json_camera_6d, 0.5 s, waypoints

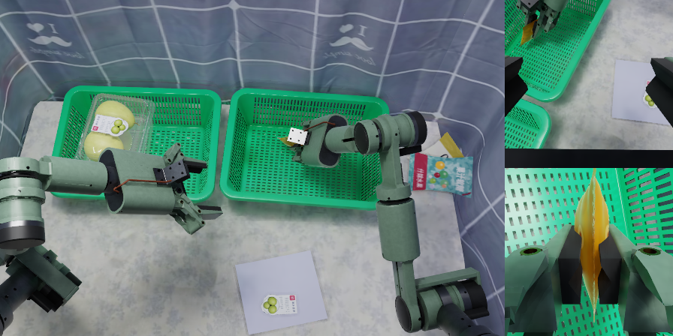R 98 -52 1254, -25 -1 97, 27 -96 6, 8. L -70 37 972, 68 10 73, 31 86 -41, 74. Camera 1180, 0 -42 -91
{"right": {"position": [0.098, -0.052, 1.254], "rotation": [-0.929, -0.280, -0.244, 0.273, -0.960, 0.061], "gripper": 0.008}, "left": {"position": [-0.070, 0.037, 0.972], "rotation": [0.668, -0.504, -0.548, 0.313, 0.858, -0.407], "gripper": 0.074}}

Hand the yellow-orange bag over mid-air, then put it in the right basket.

{"right": {"position": [0.111, -0.055, 1.264], "rotation": [-0.965, -0.167, -0.204, 0.172, -0.985, -0.009], "gripper": 0.002}, "left": {"position": [-0.068, 0.037, 0.974], "rotation": [0.666, -0.505, -0.549, 0.313, 0.857, -0.408], "gripper": 0.075}}
